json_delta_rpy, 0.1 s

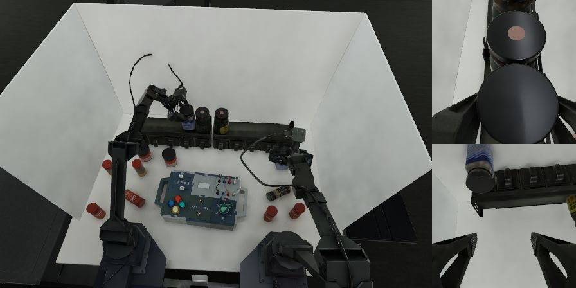R 346 -293 274, 74 -1 -68, 7 100 6, 67. L 575 122 190, 0 -72 -70, -100 1 -1, 62. Camera -161 -48 1096, 54 3 -84, 5 -100 0

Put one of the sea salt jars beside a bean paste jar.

{"right": {"position": {"x": 6.5, "y": -7.6, "z": -23.5}, "rotation": {"roll": 0.0, "pitch": 4.7, "yaw": -3.3}}, "left": {"position": {"x": -0.3, "y": -0.4, "z": -1.0}, "grip": 0.32}}
